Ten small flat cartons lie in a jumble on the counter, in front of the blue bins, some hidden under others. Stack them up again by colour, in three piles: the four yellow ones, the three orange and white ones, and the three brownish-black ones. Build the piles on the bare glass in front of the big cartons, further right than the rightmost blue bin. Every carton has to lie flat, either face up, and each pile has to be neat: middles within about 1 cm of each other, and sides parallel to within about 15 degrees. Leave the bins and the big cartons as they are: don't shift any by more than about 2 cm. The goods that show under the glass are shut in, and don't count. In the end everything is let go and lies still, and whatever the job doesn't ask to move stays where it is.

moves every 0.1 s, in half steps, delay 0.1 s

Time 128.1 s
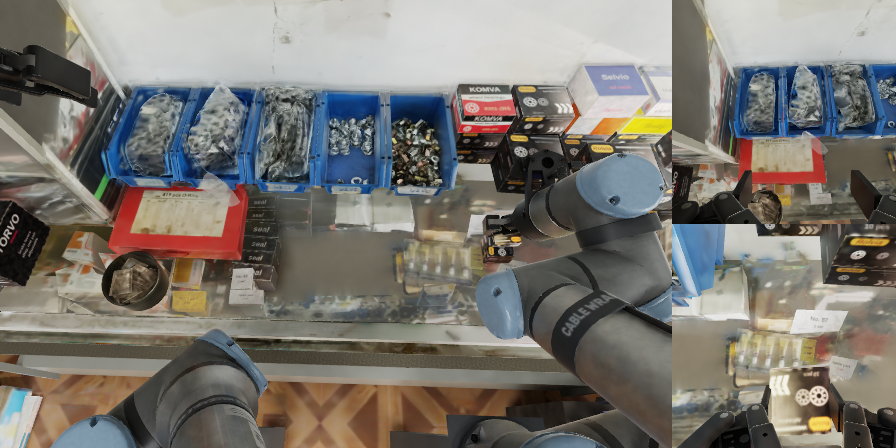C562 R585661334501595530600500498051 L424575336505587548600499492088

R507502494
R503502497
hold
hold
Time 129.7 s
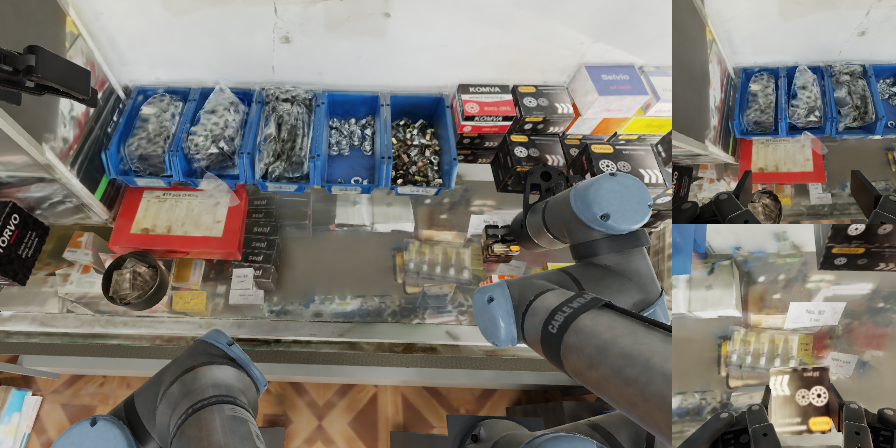C562 R587668333501595530600500495053 L424575336505587548600499492088

R500502500500500500511
hold
R500488500
R500476500
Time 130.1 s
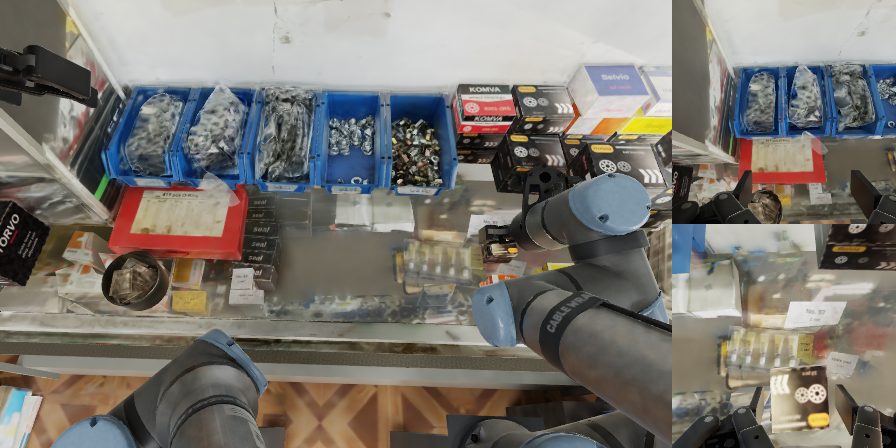C562 R587669333501595530600500495066 L424575336505587548600499492088

R499464502
R499464502
R499460502500500500522
R499458502500500500522
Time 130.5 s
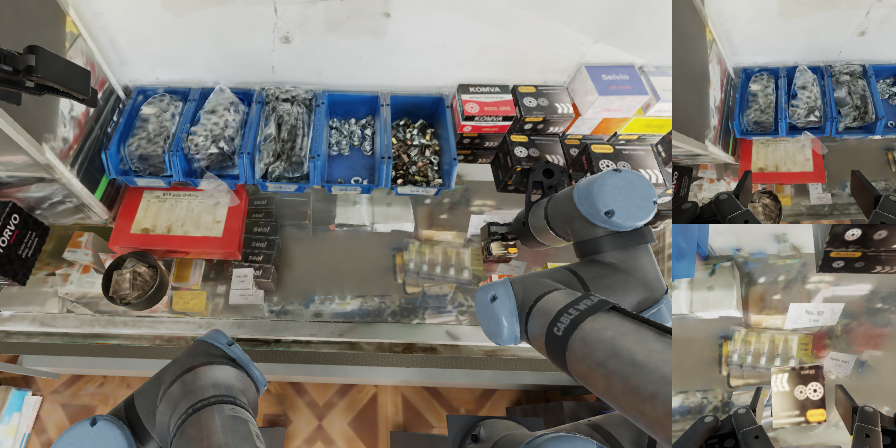C562 R587666333501595530600500495066 L424575336505587548600499492088

R499454502500500500522
R499450502500500500521
R499448502500500500507
R499454502
